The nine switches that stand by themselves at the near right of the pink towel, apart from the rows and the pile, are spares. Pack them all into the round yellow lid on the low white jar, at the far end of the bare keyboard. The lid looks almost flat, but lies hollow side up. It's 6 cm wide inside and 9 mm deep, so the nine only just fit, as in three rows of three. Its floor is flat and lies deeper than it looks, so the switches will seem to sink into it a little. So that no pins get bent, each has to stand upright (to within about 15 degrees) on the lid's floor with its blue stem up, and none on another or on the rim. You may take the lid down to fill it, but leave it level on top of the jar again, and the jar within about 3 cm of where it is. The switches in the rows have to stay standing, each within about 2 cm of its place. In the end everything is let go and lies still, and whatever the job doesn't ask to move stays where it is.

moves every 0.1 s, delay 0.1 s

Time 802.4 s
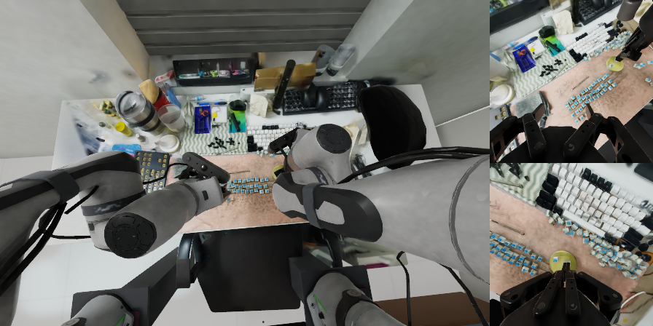C577 R547671282499600499586501551003e565510223 L482651271522591535586500448088e430507197

R503510507
R502510506
R502509505
R502508506
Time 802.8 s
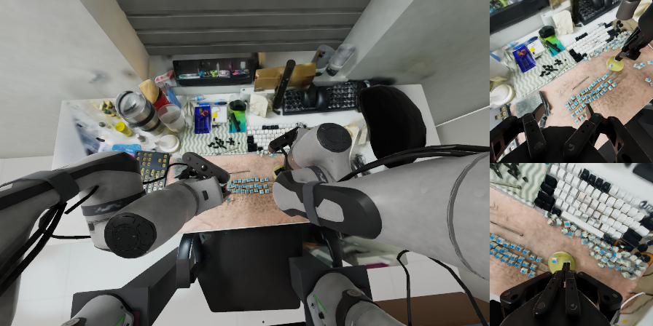C577 R547671283499600499586501551003e565510224 L482651271522591535586500448088e430507197

R502508506
R502508506
R502508505
R502506504
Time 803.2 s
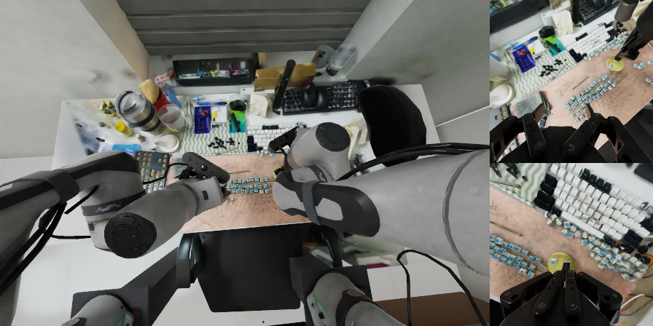C577 R547672284499600499585501552003e565511225 L482651271522591535586500448088e430507197

R501503503
hold
hold
hold
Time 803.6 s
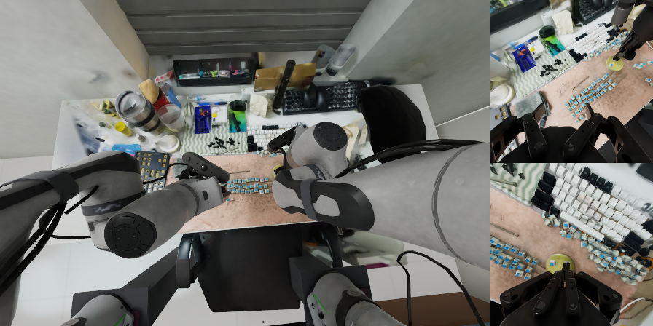C577 R547673284500600499585501553003e564512226 L482651271522591535586500448088e430507197

hold
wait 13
R500497499500501500516
R500496500500501500516
R500490500500500500514
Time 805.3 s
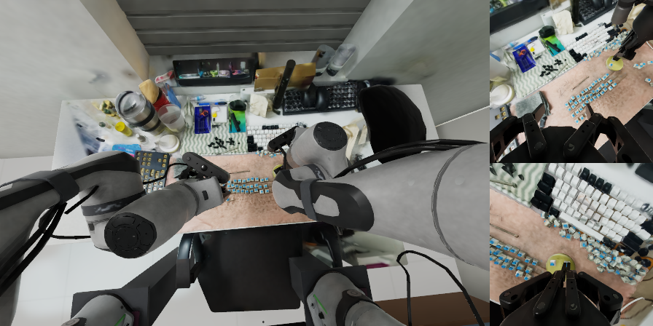C577 R547673285500600500585500552015e564512226 L482651271522591535586500448088e430507197

R500485499
R500482498
R501481496
R510487486498501500500
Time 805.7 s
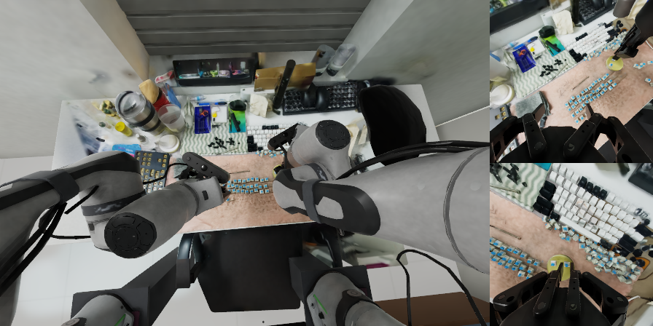C577 R547670286499600501585500552019e565510224 L482651271522591535586500448088e430507197

R518493476498503500500
R528499466498505499500
R532501463498506500500
R532501466499506500500
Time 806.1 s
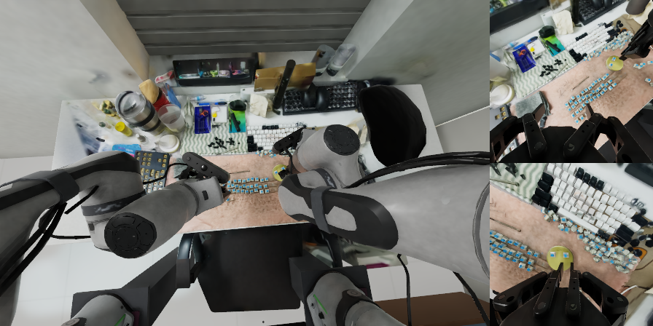C577 R553669279501600500587500550019e567507221 L482651271522591535586500448088e430507197

R525500474500505501500
R520500479501504501510
R516502483501503501510
R514503485500502501508
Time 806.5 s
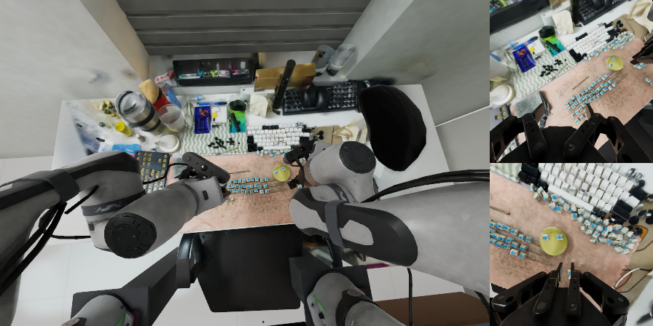C577 R559670272501600500589499546029e569506219 L482651271522591535586500448088e430507197

R512503488
R509502492
R506503496
R503505499
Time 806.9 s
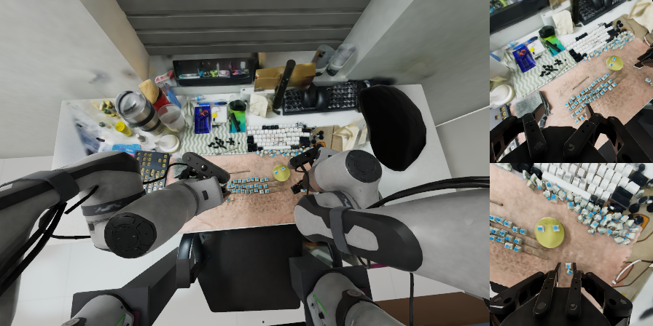C577 R562671268501600499590499544029e570506219 L482651271522591535586500448088e430507197

R501508500
R501507500
R501510500
R501512501
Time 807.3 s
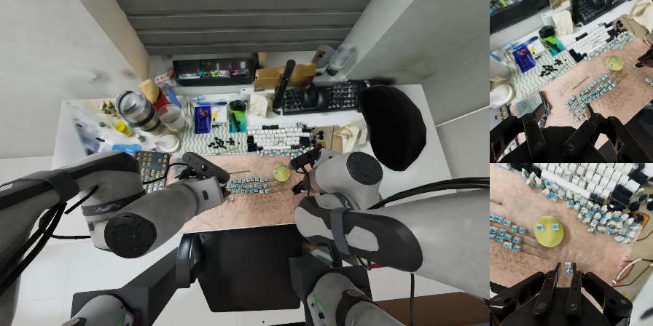C577 R562672268501600500590499544029e570506220 L482651271522591535586500448088e430507197

R501511501
R501510501
R501508502
R501506503
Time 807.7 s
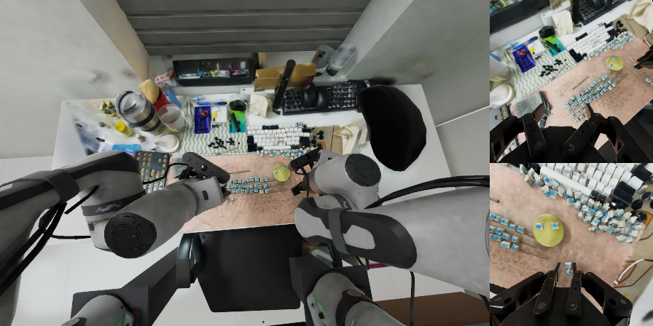C577 R563673267501600500590499544029e570507221 L482651271522591535586500448088e430507197

R501506503
R500505503
R500505503
R500504503
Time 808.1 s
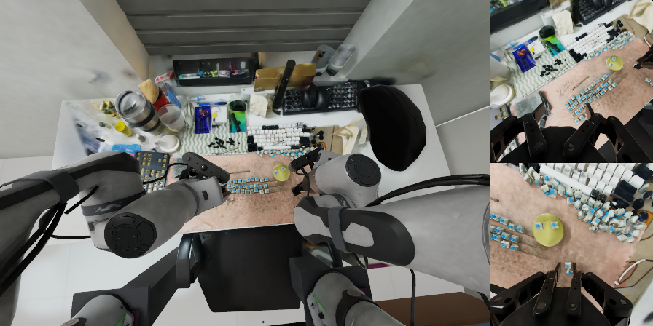C577 R563674267500600500590500544029e570508222 L482651271522591535586500448088e430507197

R500503503
R500502502
hold
hold
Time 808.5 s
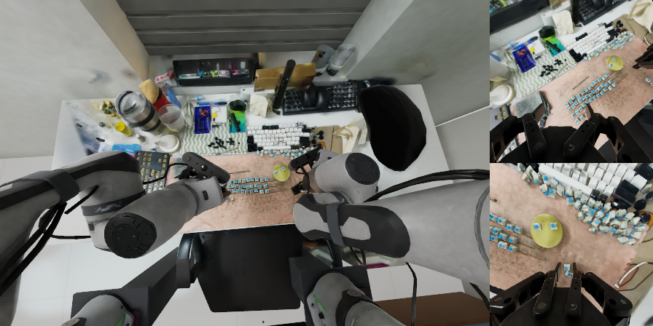C577 R563675268500600499589500545029e570508223 L482651271522591535586500448088e430507197

hold
hold
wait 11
R500499500500501500472
R500499500500501500472
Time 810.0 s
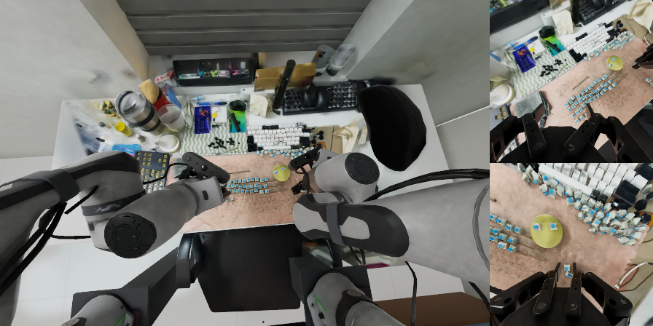C577 R563675268500600499589500545026e570509223 L482651271522591535586500448088e430507197

R500499500500501500475
R500499500500500500486
R500499500500500500492
R500499500500500500492
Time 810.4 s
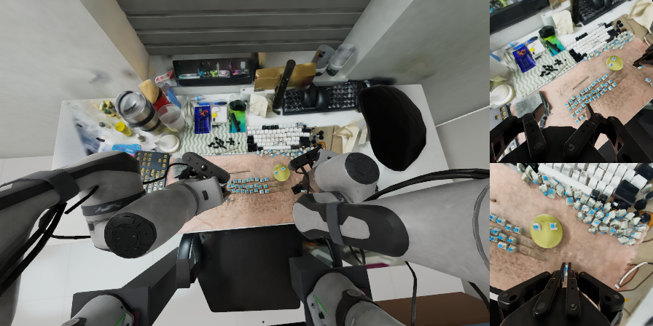C577 R563675268500600500590500544008e570508223 L482651271522591535586500448088e430507197

R500499500500500500492
R500499500
R500499499
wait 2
R500492498
R500485498
R495478502
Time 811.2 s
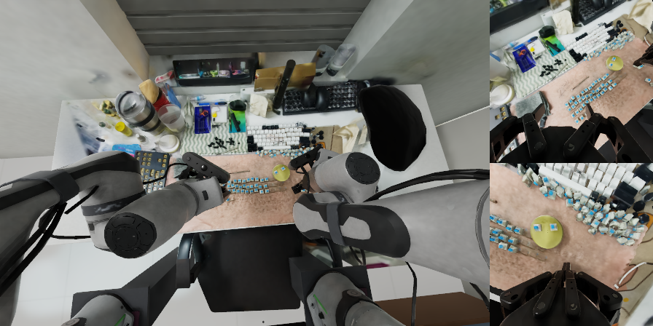C577 R563674269500600500590500544003e571507222 L482651271522591535586500448088e430507197

R490474505499499500497
R479478514499497500497
R470485521499496499497
R466492526498496499497
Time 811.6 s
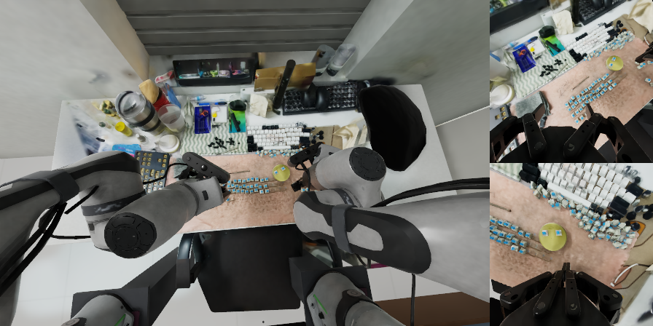C577 R558667272499600502589500546003e570505217 L482651271522591535586500448088e430507197

R467498526498497499497
R472502525498497498497
R478505522498498498497
R483508518497498498497
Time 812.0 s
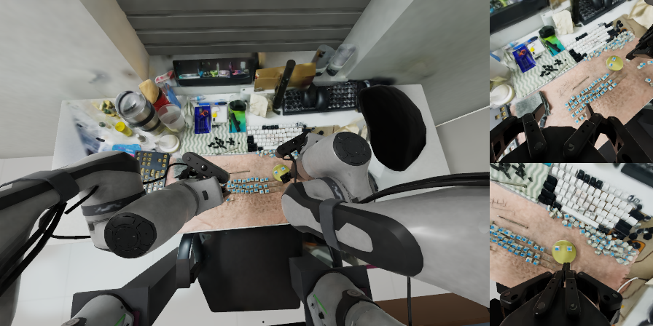C577 R548664279498600502587501549003e568505216 L482651271522591535586500448088e430507197

R487509516497498498497
R490509513497498498497
R491511511498499498497
R491512509498499498497
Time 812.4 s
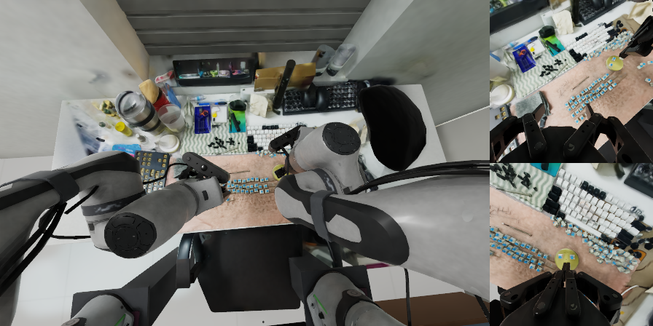C577 R545664283498600502586501551003e566506218 L482651271522591535586500448088e430507197

R492513508497499498497
R492513508497499498497
R492513509498499498497
R493512507498500498497
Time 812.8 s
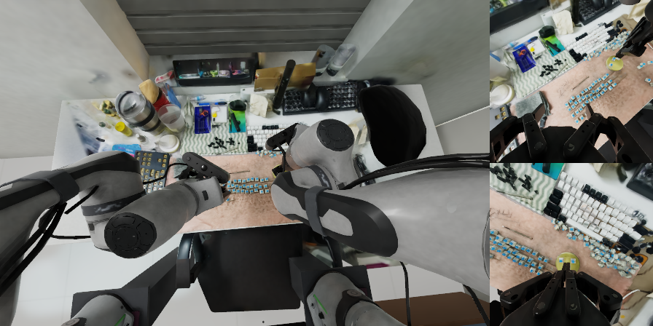C577 R543665284498600502586501551003e565507219 L482651271522591535586500448088e430506197

R495511504498500498497
R497510503498500498497
R498509503498499498497
R498508503498499498497
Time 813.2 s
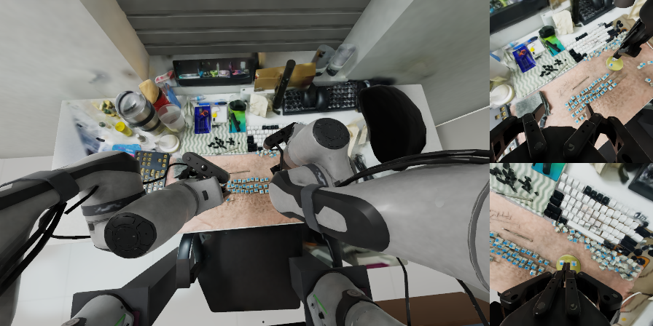C577 R542666285498600501586501551003e564508221 L482651271522591535586500448088e430506197

R498508503
R499507502
R499506502
R500503501
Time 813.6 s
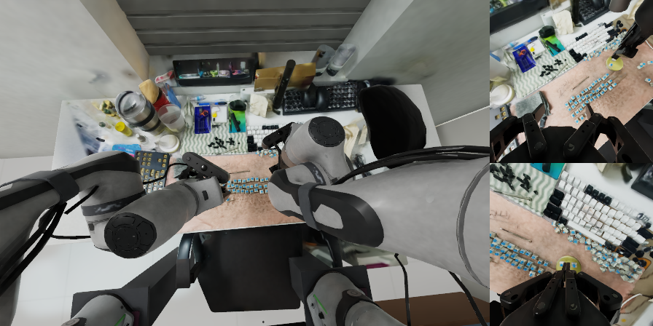C577 R541668285500600500586500552003e564509222 L482651271522591535586500448088e430506197

hold
hold
R501498499
R501498499
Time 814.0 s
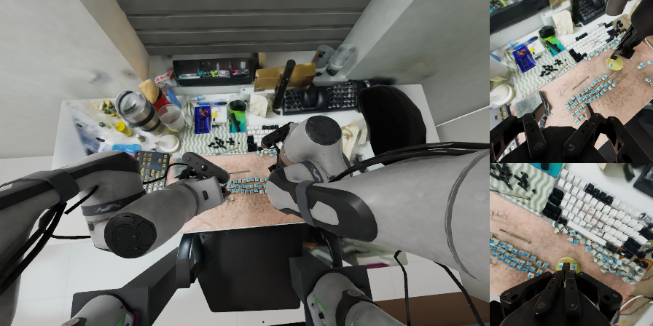C577 R541668286500600500586500552003e563510223 L482651271522591535586500448088e430506197

R501498499
R501498499
R501498499
R500498499
R500498499
R500498499
R500498499
R500498499
R500498499
R500499498
R501499498
R501500498
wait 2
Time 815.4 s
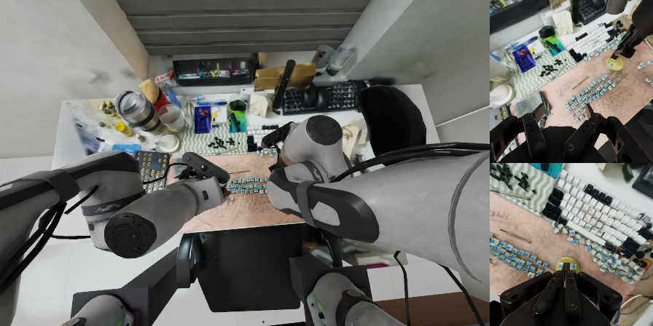C577 R542668286500600500586500552003e563509222 L482651271522591535586500448088e430506197

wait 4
R500501500
R500502499
R500504499
R499506499
R499508500
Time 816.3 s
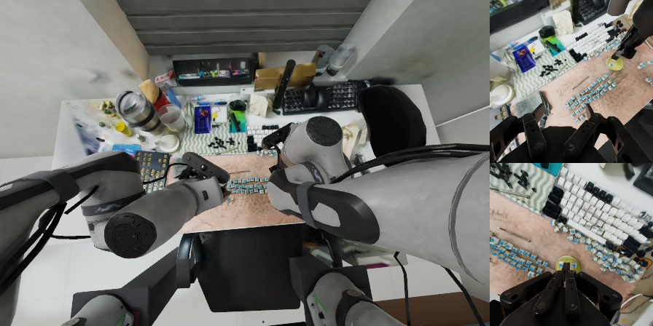C577 R542668285500600499586500552003e563509222 L482651271522591535586500448088e430506197

R499511501
R498513502
R498515503
R498515504
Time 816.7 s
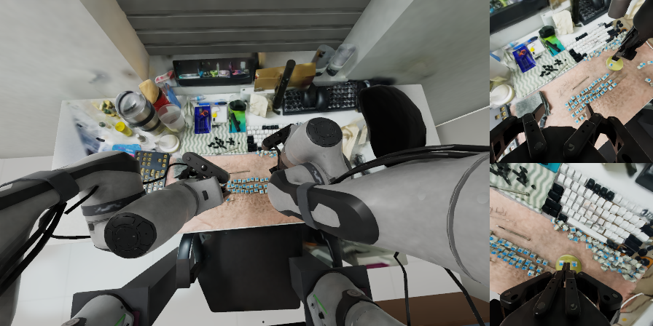C577 R542669284501600498586500552003e563510223 L482651271522591535586500448088e430506197

R497515505
R495513508
R494511511
R494510511
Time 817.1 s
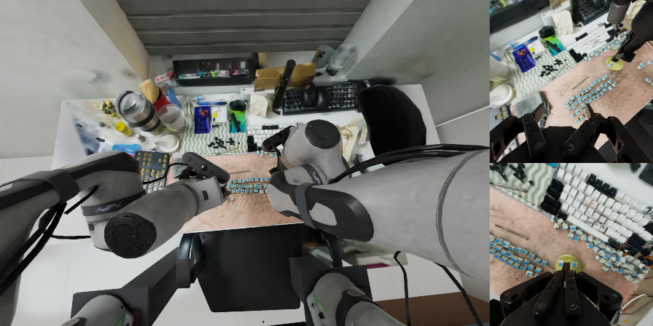C577 R542671283501600498586500552003e563510224 L482651271522591535586500448088e430506197

R494510511
R494510510
R494510509
R495510509
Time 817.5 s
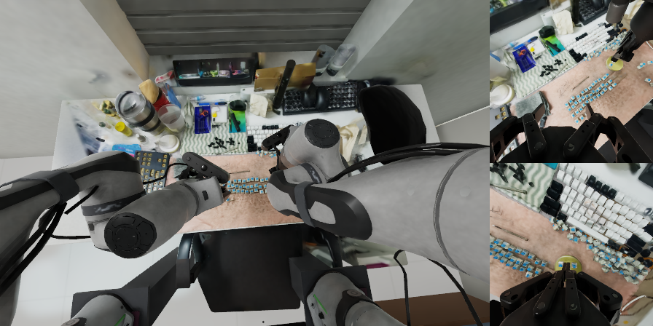C577 R542671284501600498586500552003e563511224 L482651271522591535586500448088e430506197

R495509508
R495509507
R496507505
R498504503
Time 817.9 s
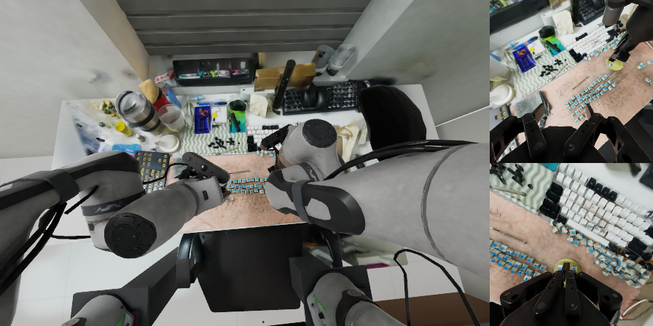C577 R541673286500600500585500552003e562512226 L482651271522591535586500448088e430506197

hold
hold
hold
hold
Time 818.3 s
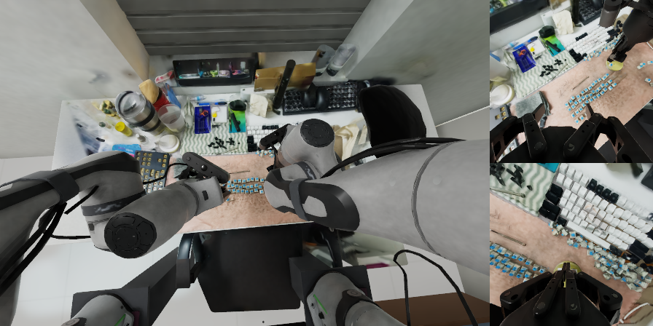C577 R541673287500600500586500552003e562513227 L482651271522591535586500448088e430506197

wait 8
R500499498
R500499498
R500499498
R500499498
R500499498
R500499498
R500497499500501500516
R500495499500501500516
R500490500500500500514
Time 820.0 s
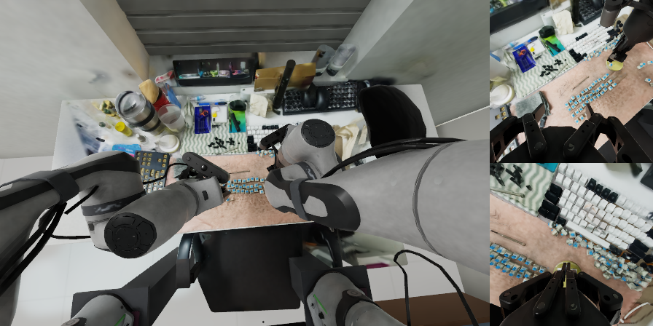C577 R541673286500600500586500551015e562513226 L482651271522591535586500448088e430506197

R500485500
R500481501
R500479500
R508483490498504499500
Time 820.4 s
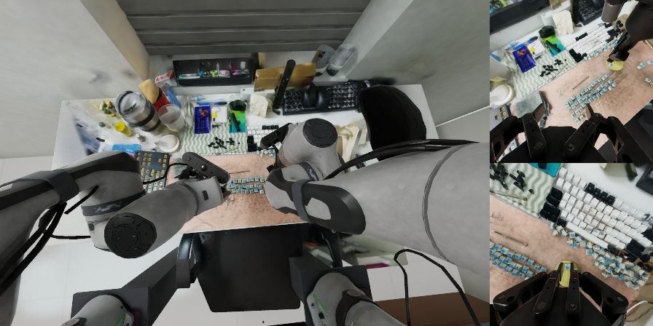C577 R541670287499600501586500551019e563511225 L482651271522591535586500448088e430506197

R516489480498509499500
R525493470497515499500
R531496465497520499500
R533496465498524499512
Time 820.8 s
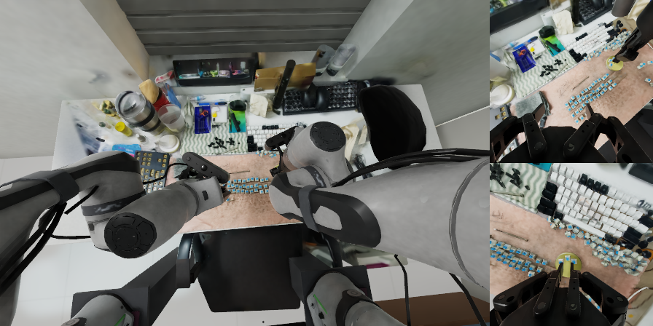C577 R546669280500600498592501540019e564508221 L482651271522591535586500448088e430506197

R533495466499525499512
R532495466500526498509
R532495467500526499500
R531495467500526499500
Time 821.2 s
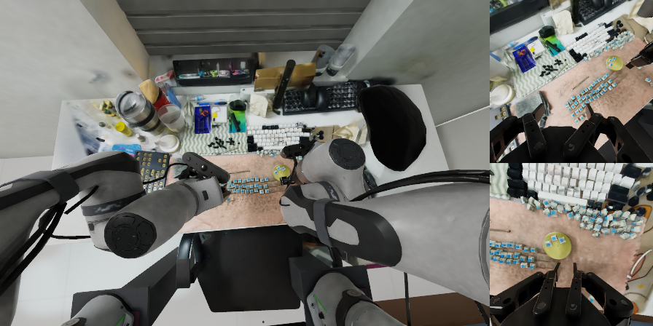C577 R556670269501600496599500514031e567506218 L482651271522591535586500448088e430506197

R530495467500525499500
R530495467500525499500
R530495468500526499500
R530495468500524499500
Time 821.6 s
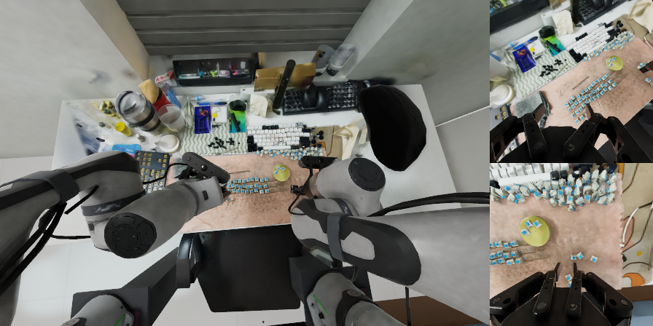C577 R564671258501600494599498487031e569504214 L482651271522591535586500448088e430506197

R528495471500521499500
R522495479500516500500
R518496484501510500500
R514498488501505501500
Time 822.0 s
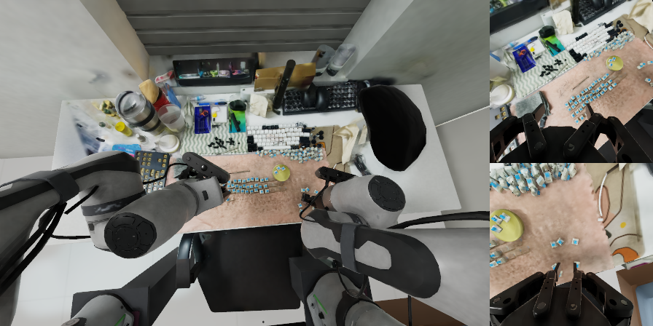C577 R572671249501600493595497469031e572502212 L482651271522591535586500448088e430506197

R511500490
R510501492
R508500496
R505502500
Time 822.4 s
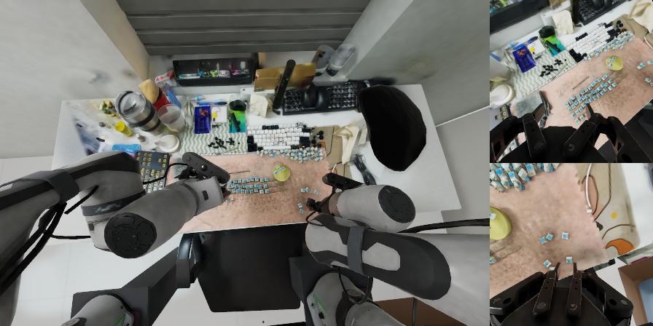C577 R575671245500600493594497465031e574502212 L482651271522591535586500448088e430506197

R503505503
R501508505
R501508505
R502510504
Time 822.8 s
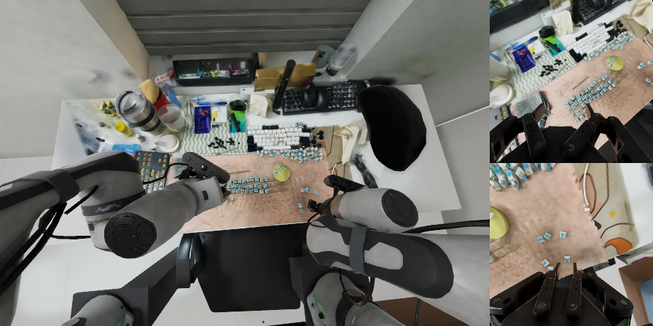C577 R576672244500600494594498465031e575502213 L482651271522591535586500448088e430506197

R501511505
R501510506
R501508506
R501506508
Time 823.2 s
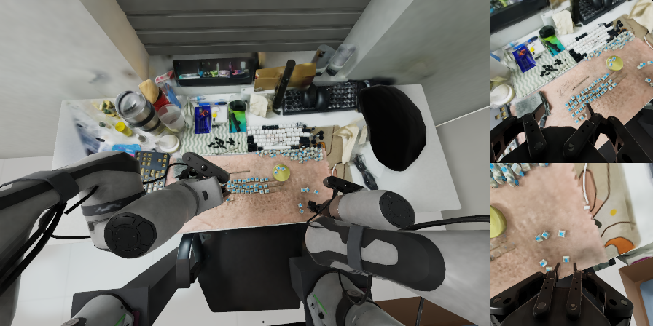C577 R576673243500600494594498466031e576503216 L482651271522591535586500448088e430506197

R500505508
R500504509
R500504509
R500504507
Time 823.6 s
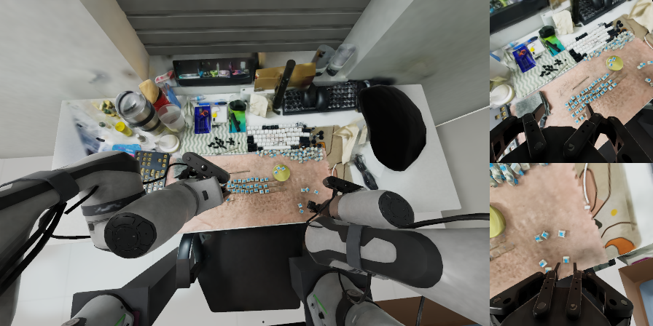C577 R576674244500600494594498467031e576504217 L482651271522591535585500448088e430506197

R500504505
R500503502
hold
hold
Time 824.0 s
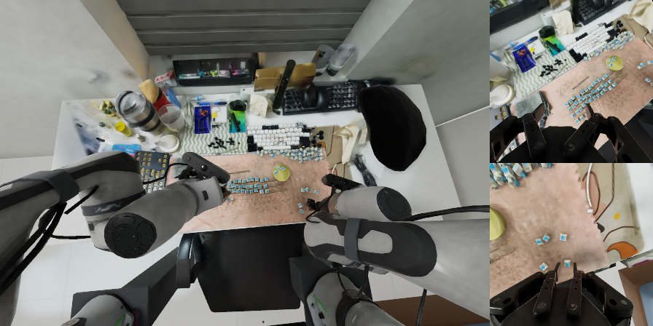C577 R576675246500600494595498468031e576505218 L482651271522591535585500448088e430506197

hold
R501498499
R501498499
R501498499
R501498499
R501498499
R501498499
R500498499
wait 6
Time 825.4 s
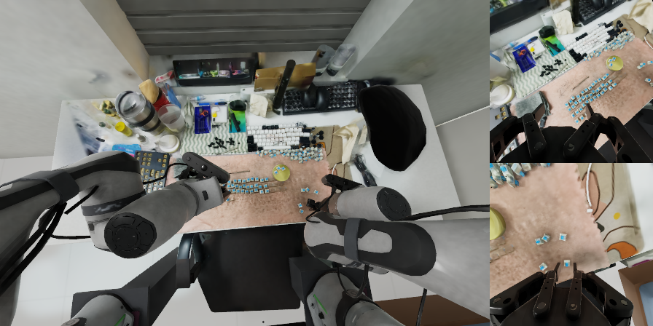C577 R576675246500600494595498467031e576505218 L482651271522591535585500448088e430506197

hold
hold
hold
hold
R499501500500500500470
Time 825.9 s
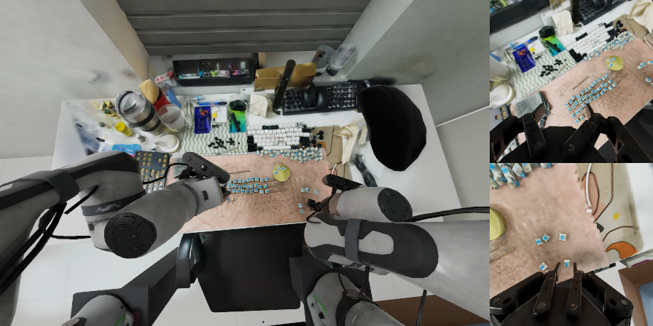C577 R576675246500600494595498467031e576505218 L482651271522591535585500448088e430506197

R499501500500500500470
R499501500500500500473
R499501500500500500484
R499501500500500500494
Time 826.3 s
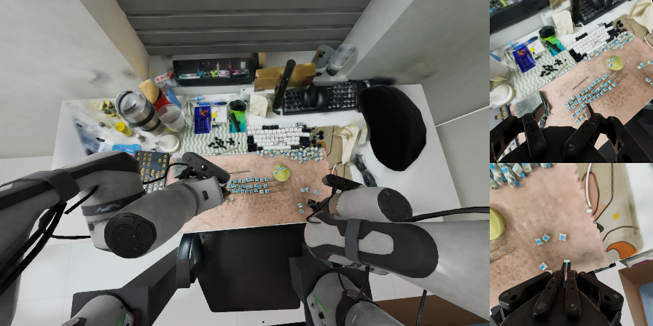C577 R576675246500600494595498468003e576505218 L482651271522591535585500448088e430506197

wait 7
R501493500
R501486500499500500497
R496478504499496500497
R490472507500492500497
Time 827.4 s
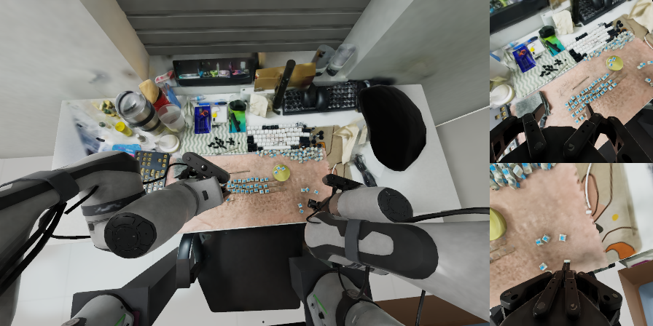C577 R577673246501600494595497468003e575503215 L482651271522591535585500448088e430506197

R478475514500485501498
R470481519499480501498
R467488522498477501498
R468493526498476501498
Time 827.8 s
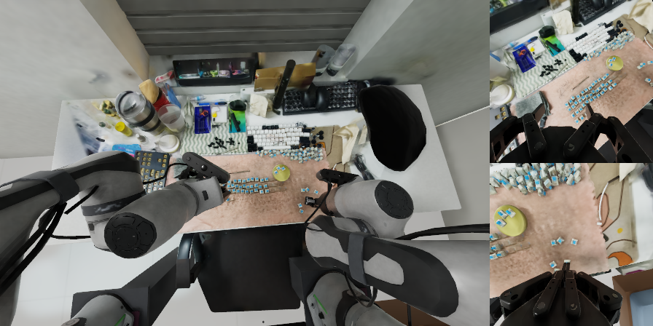C577 R570668251502600496599498487003e572501209 L482651271522591535585500448088e430506197

R470495529498476500498
R471497530498475500498
R472500531497473499498
R472502531497473499498
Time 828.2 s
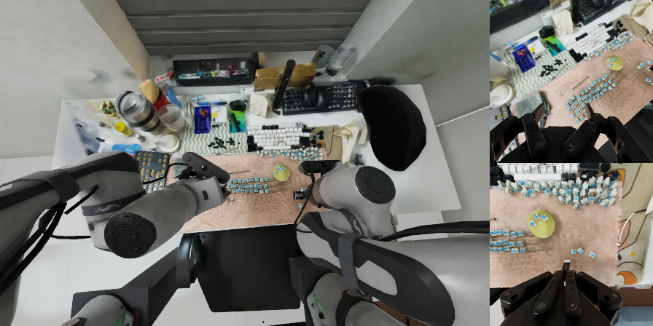C577 R560666260501600498599499510003e569501209 L482651271522591535585500448088e430506197

R472503532497472498498
R472504532497472498498
R471504532497472498497
R472504532497473498498
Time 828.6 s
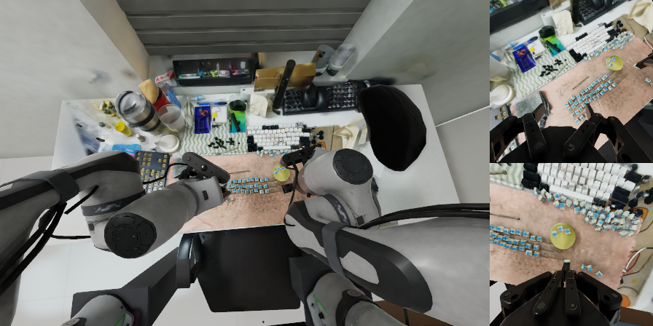C577 R550665268502600499593499536003e566503212 L482651271522591535585500448088e430506197

R481504523497480497498
R486507520497487497497
R489511517497492497498
R494513512497494498497
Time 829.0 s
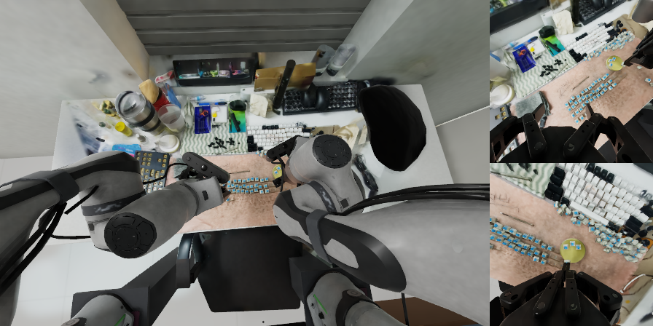C577 R544666275503600499587498549003e564505216 L482651271522591535585500448088e430506197

R498514508497495498498
R501514505497496498498
R502514504498497498498
R502513505498498498498
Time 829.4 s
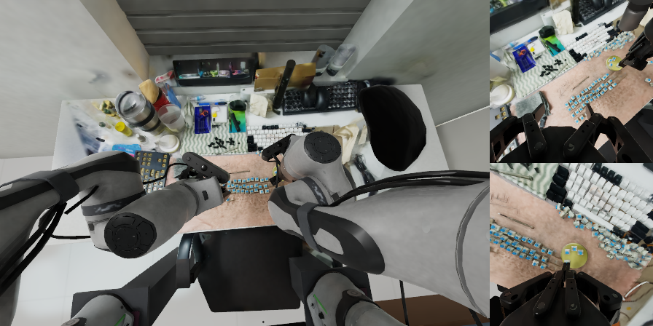C577 R543669275503600497586498551003e562507219 L482651271522591535585500448088e430506197

R502513506
R499511505
R495508505
R494506506
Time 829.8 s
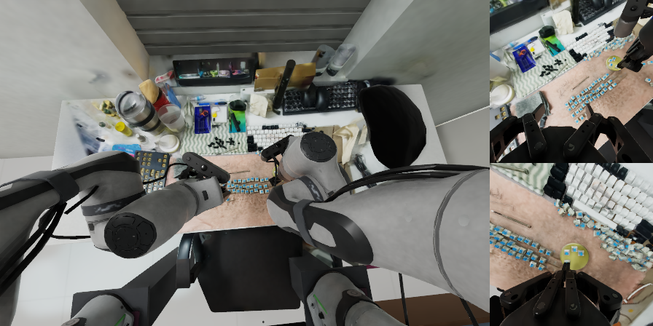C577 R543672275504600496586499551003e561509221 L482651271522591535585500448088e430506197

R493504507
R494503508
R494503509
R496504508
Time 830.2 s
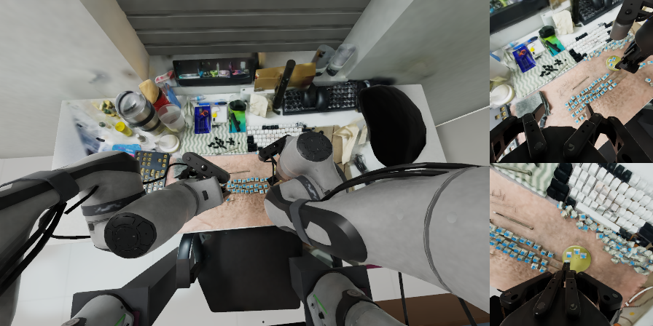C577 R541672276504600496585499552003e560509221 L482651271522591535585500448088e430506197

R498504506
R499504505
R499504504
R499503504
